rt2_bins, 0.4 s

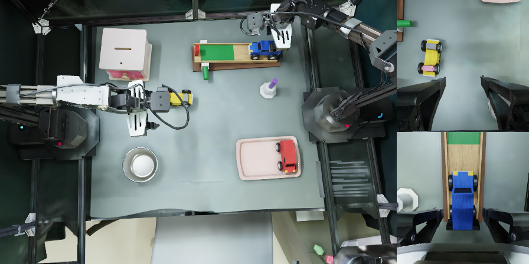R 254 -255 106, 0 12 -99, 100 1 0, 58. L -3 140 192, -1 -42 -91, -100 0 1, 51. Camera -213 25 1029, 18 -1 -98, -6 -100 0

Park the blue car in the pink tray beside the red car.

0 129 130 106 128 128 128 4 128 128 128 128 128 128 30
